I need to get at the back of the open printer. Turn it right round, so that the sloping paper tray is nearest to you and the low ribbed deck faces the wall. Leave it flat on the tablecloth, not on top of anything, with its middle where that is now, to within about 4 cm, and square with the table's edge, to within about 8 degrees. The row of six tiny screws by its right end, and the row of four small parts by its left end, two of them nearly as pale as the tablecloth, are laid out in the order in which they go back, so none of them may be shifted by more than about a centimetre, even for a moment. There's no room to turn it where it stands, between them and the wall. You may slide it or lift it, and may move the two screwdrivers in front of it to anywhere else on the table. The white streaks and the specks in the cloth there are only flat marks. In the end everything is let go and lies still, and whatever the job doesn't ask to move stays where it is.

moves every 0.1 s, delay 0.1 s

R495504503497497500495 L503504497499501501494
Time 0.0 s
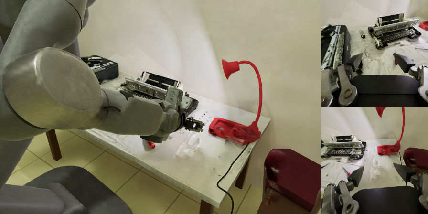C532 R523636436537554576590501456089e458539316 L406636541571559539552495415088e296546456

R491508507494494500495 L507507494499502503494
R484512514491490500491 L512513490498503505491
R479516518489487500493 L517515486497504506494
R476517521488485501491 L519516485497504506491
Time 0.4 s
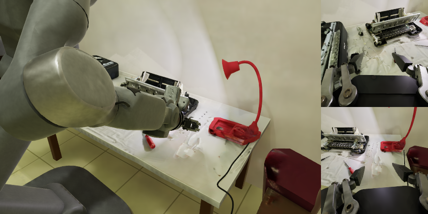C532 R519641438529563572594497465082e464540317 L408640539568564536550495413081e296548458

R476517521487485501494 L520515485498504506493
R477516522488485500491 L519516484498504506491
R476516523488485500493 L519516484497504506494
R476517522488486500491 L519516485497504506491
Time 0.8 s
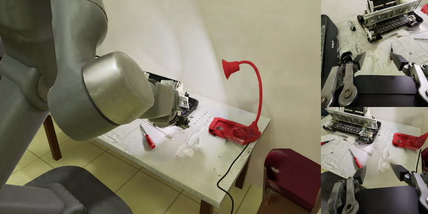C532 R509649443514576563599494486072e478544322 L415648532563572530546497411072e299554463

R477515523488486500494 L520515486497505506493
R477516522488485501491e536521532 L519517485497505506491
R479516523488485501494e547515539 L517518486498504506494
R480517521488485500491 L517518485497504506491
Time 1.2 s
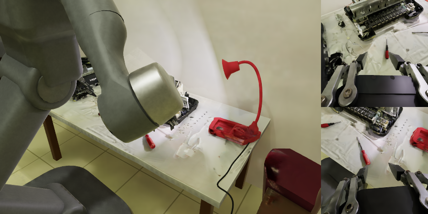C532 R500656450502587549600495507063e492551334 L422655526558578523540497409062e303560469

R481516520489486499494 L517516486497503505493e513515517
R491513509490489498500e573472561 L512510492498502503495e508508516
R494514505489490498493e562472565 L508510492498502503493
R497513505490490497494e551475564 L507510493499502504495
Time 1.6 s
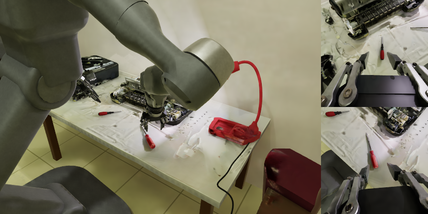C532 R491661456493592538598498520055e515547353 L427660522554583518537496407054e308565474

R497510507492490497500e539480559 L508509493499502503500
R497507508494492498500 L507507494499502502500e505504513
R498505507496494499500 L504506495499501502500e503502515
R498505505497496499500 L503505496499501502500
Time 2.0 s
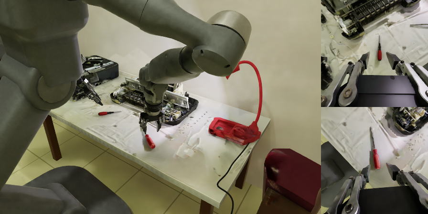C532 R489664458492596528595499531051e528541372 L430663519551585516535496406051e310568477

R497504505497497500500 L503505496499501502500
R496504505497497500500e509493527 L503505496
R497504505497496499500e508493527 L504505496499501502500e503501512
R497504504498496499500 L503505496e503499516
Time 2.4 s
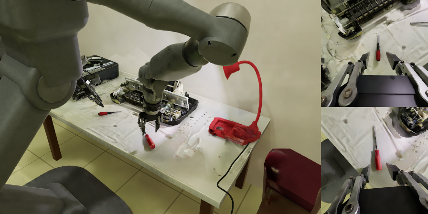C532 R488666459490597523594501535051e532539381 L431665518549586514534496406051e312569479

R499502503 L502502500
Re502497507 L500502498
Re502497505
hold
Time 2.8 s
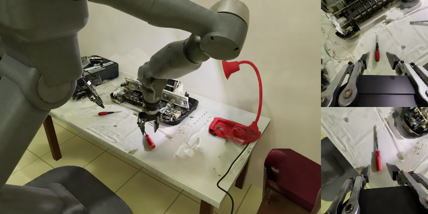C532 R487667460490597522593501537051e533539386 L432665518548587514534496406051e312569483

hold
hold
R501510501500500500494 L501510500500499500493
R501518502500501500494 L503518500500498500493
R500516499499501500495 L502516500500499500495
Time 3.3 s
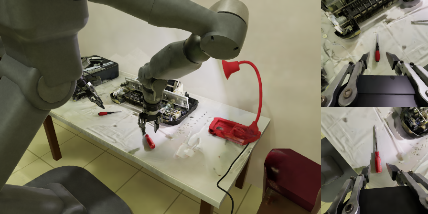C532 R488669461490597522593501537048e533539387 L432668518548587514535496406047e313569483

R499514498499500500495e503497519 L501513501500499500495e504501510
R499513499e504494522 L500512501e503500512
R503512499 L499512500
R502509499 L500510499
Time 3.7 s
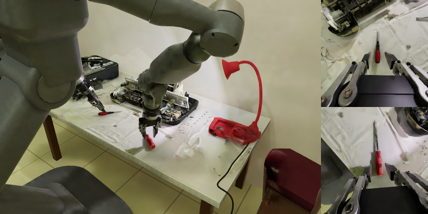C532 R487674461490597522593501536042e533539393 L432673518548586515536496407042e315571485

R500508499 L501508500
R499508499e502495517 L501508499e503500510
R499509498e503493520 L501508499e502499512
R503508499 L500508500
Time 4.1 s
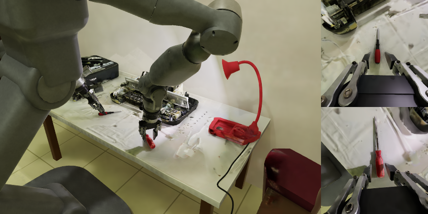C532 R487678461490597522593502536042e533539397 L433676518548586515536496407041e316571486

R502506499 L500505500
R500502499500500500460 L500502500500500500460
R499501499500500500460e501497506 L501500500500500500460
R499501498500500500469e501497506 L501500499500500500468
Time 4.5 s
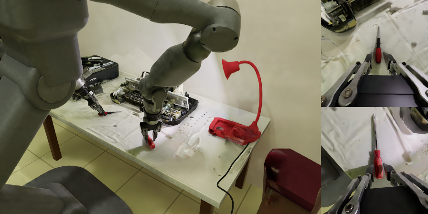C532 R488679461491597522593501536027e534539400 L432678518548587515536496407025e316571488

R499500498499500500478 L501500499500500500483
R499500498499500500478 L501500500500500500483
R499500499500500500478 L500500500500500500482
hold
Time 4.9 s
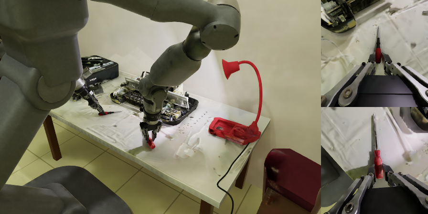C532 R488679461491597522593501536023e534538401 L433678518548587515536496407018e316571488

hold
hold
hold
R500494499 L499494500
R502487498 L498488501
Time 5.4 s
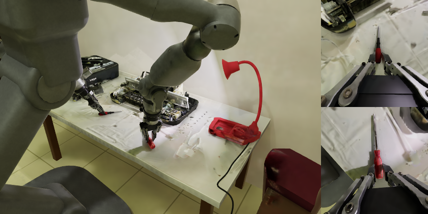C532 R488679460491597522593501536023e534537401 L432678517548587515536496407018e316571488

R512478495 L493478505
R519473491e510469488 L488473508500498500490e484480512
R528480486e509469486 L480479511501495500490e482477510
R532489483 L476487512501493499490
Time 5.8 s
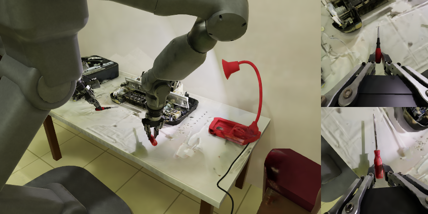C532 R491672457490597521593502537023e536530397 L428671520547587516538496408018e311566490

R534495481 L474494510500493500490
R534497481 L473496513500493500490
R536498481 L472497514500492499490e486479505
R537499480 L469499514500491500490e486478506
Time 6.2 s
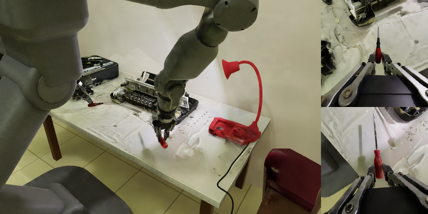C532 R502670449490597521593502537023e538523389 L418668524545587520547496412018e305559490

R526499487 L480499509500495500490
R526499488 L481499509500495500490
R529499485 L475498512500493500490
R538500479 L468499515501491500490
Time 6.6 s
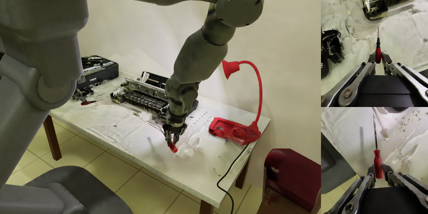C532 R512669443489597522593502537023e537519383 L408668529543587524555496417018e301552491

R527499486 L479500510501494500490
R526501487 L480503509500495501490
R529502485 L477504512500493500490
R534503481 L474505513501493500490
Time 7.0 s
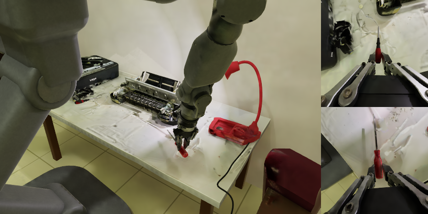C532 R521670436489597522593502537023e537517379 L399669533541587528563496422018e298548489

R529510484 L479513509500495500490
R525518487 L484519508500496500490
R517521489 L490520506
R510519493 L495517502
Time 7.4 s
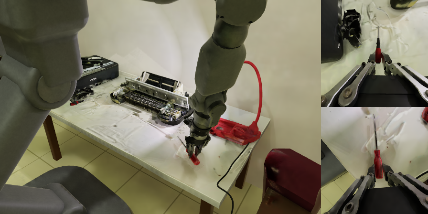C532 R531675430490597522593501536023e536518377 L392674537539587531568496427018e298548487

R504513499e499511502 L498510501
R503507501e499508499 L499506501
R503502502500500500520 L501502501500500500525
R503501501500500500520 L502500501500499500524
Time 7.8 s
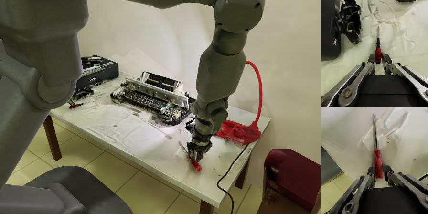C532 R532679429490597521593501536024e536521379 L391678537538587532568496427019e299550486

R503501502500500500517 L501500500500500500521
R502500502500500500506 L502499500500500500508
R502499503
R501499502
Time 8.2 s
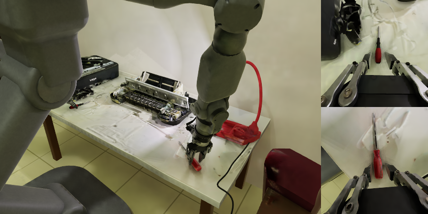C532 R532679429490597521593502537041e536521379 L391678537538587532569497427040e299551486

hold
hold
R501487500 L500488500
R501475500 L500476500
R501463501 L501463501
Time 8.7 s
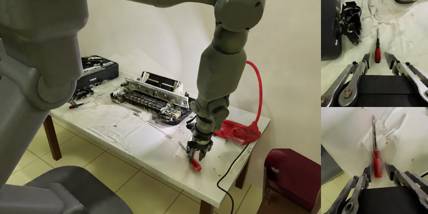C532 R533676429490597521593502537041e536519377 L391676537538587532569497427040e298548487

R499458501 L502457500
R499457502e488481462 L502457500
R499459502e486486462 L502459500
R500475504 L501476500
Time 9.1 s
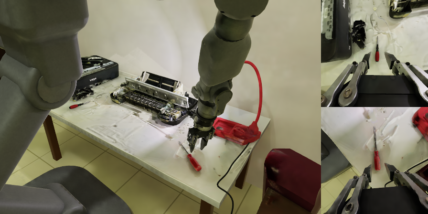C532 R533661428490598520593502537041e534512366 L391660537538587532569497428040e294538490

R501490505 L502491500
hold
hold
hold
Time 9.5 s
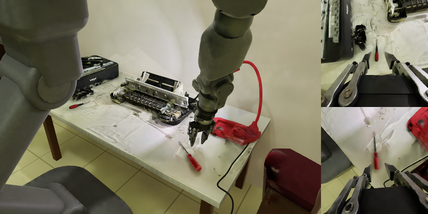C532 R533657429490597521593502536041e532510362 L391656537538587532568497427040e293534492

R499498508500499499496 L508498503500504501496
R498496517500497499500 L516495505500507503500
R497492531500494500493 L528491509500512504494
R497491536500493500495 L534490510500515505495
R499492532500495499500 L529490511501512504500
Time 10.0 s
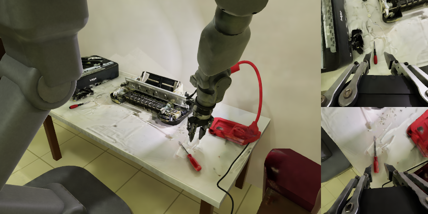C532 R532655436489597520591501541036e534510367 L398654538537589526559499419036e296536498

R498492530500495499500 L529491510500512504500e517505533
R498492533499494499500 L532491508499514505500e521506537
R499492531500495499500 L528491512501512504500
R499492532500495499494 L528492510501512504494
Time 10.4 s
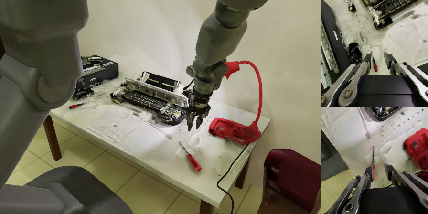C532 R531652449489598518588501548035e537510376 L409651541535592519543503410034e303538511

R498492532499494500494 L530493510500514506494e533488552
R498492531500494500495 L527492512500512505495e533478555
R500494532500495499500 L525494515501513506500e540473555
R499496533499494499500e503495538 L529495515501515507500
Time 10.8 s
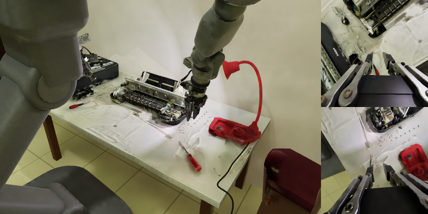C532 R531649460488598517584501555029e539510387 L420648543531594513527504404028e314536526

R499496531499495499500e502494536 L526496513501513506500e545474545
R500499530499495498500 L528497516501514506500e553471544
R499502531499494499500 L531499518501516507500
R497501529499494500500 L525499517502512506500
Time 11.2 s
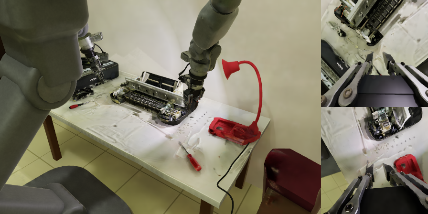C532 R530648473488598514580500561029e539509400 L430648545526596506508504400028e332527543

R499501530499495499500 L524500517502512506500
R499502534499494499500 L526502514500514507500
R497502530500494499500e494498535 L525500516501511505500
R499502531500495499500e493498535 L523500517502511505500
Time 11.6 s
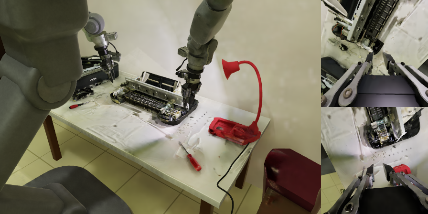C532 R529648485488598513574501567029e538510413 L441648548519598502489504401028e353520553

R500502531498494499500 L525502514501514506500e553483509
R500501530499495499500 L526500513501511505500e550481507
R499502530500495499500 L525500518502511505500
R498503533499494499500 L527502515500513506500
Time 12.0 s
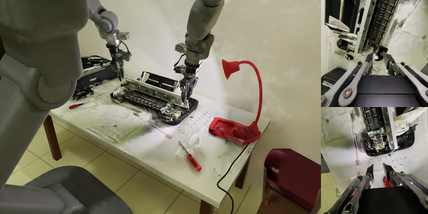C532 R529648497488599510569501572029e535510426 L451648552512599499472503404028e371514556

R498502530499494499500 L526500514501511505500
R498501528500495499500 L522499516502509504500e546485494
R500502523500496499500 L518501513501509504500e544484493
R498502522500496499500 L518499514501509504500
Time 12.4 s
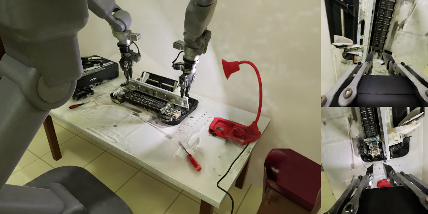C532 R528648508488599509564501577029e530512436 L460649554505600497457500410028e389510555

R499502518499497499500 L513500513501507503500
R499502514 L511500510501505502500
R499501511500498500500 L509500507501504502500e521494493
R499501508 L507500506501503502500e521493493
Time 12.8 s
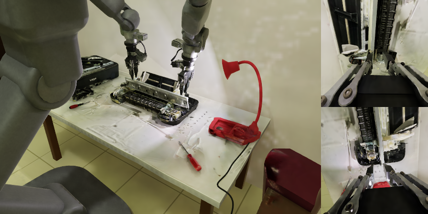C532 R528648515488599507561501579029e527514443 L465649557501600497448498414028e400508552

R500501508500498499500 L506499506501503502500
R499502508 L506499507500503501500
R498502508 L507500505500503501500
R499502507499498500500 L506501505500503501500
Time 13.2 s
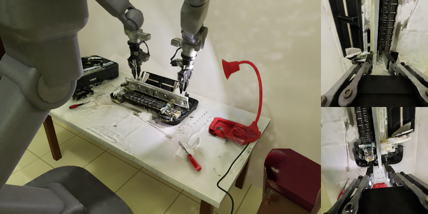C532 R528648518489599507559501581029e525515445 L468648558499600497445497417028e406507550

R499501504 L503501503
R500501502e500505498 L500500504
R500502499e502505496 L499500502
R499502500
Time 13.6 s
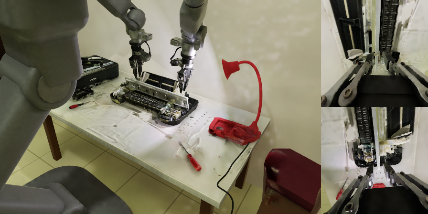C532 R528648520489599506557501582029e524516447 L469649559498600497443497418028e408508549

hold
hold
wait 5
R501508501 L500508501
R502515502 L500516502
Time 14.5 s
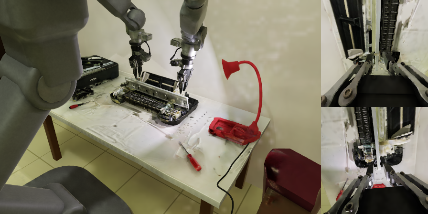C532 R528649520489599506558501582029e524518446 L469649559498600497443497418028e408508549

R499524501 L499525501
R499529500 L500529501
R499527499500500500484e493526501 L500526501501500500484
R499522500500500500484e494523500 L499521501501499500484
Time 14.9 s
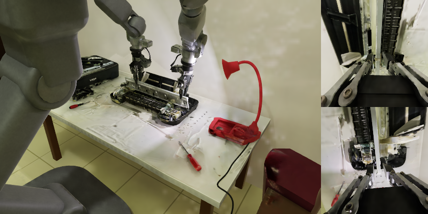C532 R529658520489599506557501582027e521524448 L469658560498600497443497418026e410515548

R494511499501501501488 L498511498500499500488
R494504496 L496504494
R490500489 L493500488
R486500482 L487500480
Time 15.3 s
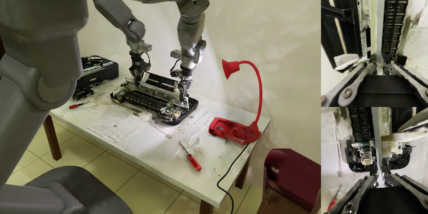C532 R528662519489599508558500581014e521528446 L468662559499600498443498418013e410518547

R480500475 L482501471e484497508
R477500471 L479502464e483497508
R475500468e515497475 L477502460
R474500467e514498475 L476502458
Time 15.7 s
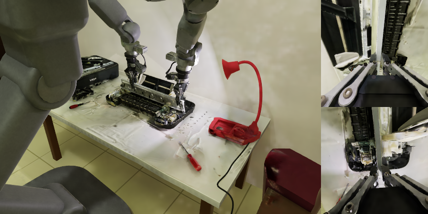C532 R522662510490599508558499581014e527525439 L462662552499600500444499417013e405516550

R472501468 L476501459
R472501467 L476501459
R473500468499500502500 L478501461498502501500e499491501
R474500467499501501500 L480501463498503501500e505489499
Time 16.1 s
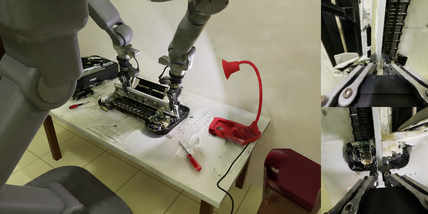C532 R514662499490599508559500581014e531524430 L454662540499600500444499417013e400514552

R474500468499505501500 L484501472498506502500
R472500468498508501500 L487501479498509502500
R471501469498512501500e505503483 L496500490499513501500
R469501470498515502500e503503486 L502500498499516501500e520487493
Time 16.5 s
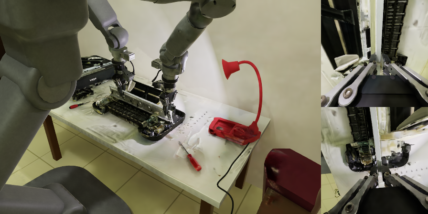C532 R507662488492599509567499575014e534524422 L449662532498600499435498424013e403511551

R467501470498516502500 L508499506499518500500e522488491
R465502470498517501500 L512499514501519500500
R463502471497517501500e498492512 L518498518502518499500
R461502471496516502500e497501509 L522497519503518498500
